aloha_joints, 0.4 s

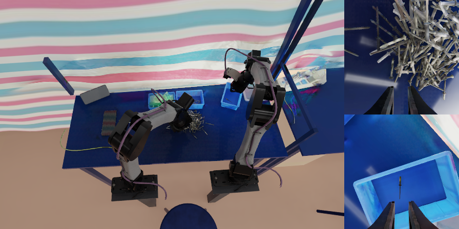R joints -15 118 98 -62 -17 -61, 427 -290 106, 20 25 -95, 75 -67 -2, 13. L joints -42 101 62 -36 5 -66, 257 -18 52, 12 -23 -96, 40 -88 26, 14. Camera -172 44 973, 48 -1 -88, -6 -100 -2
[-0.728, 1.755, 1.075, -0.637, 0.090, -1.160, 0.15, -0.259, 2.064, 1.715, -1.081, -0.292, -1.073, 0.15]

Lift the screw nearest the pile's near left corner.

[-0.736, 1.769, 1.058, -0.659, 0.085, -1.166, 0.15, -0.265, 2.055, 1.732, -1.057, -0.280, -1.072, 0.15]
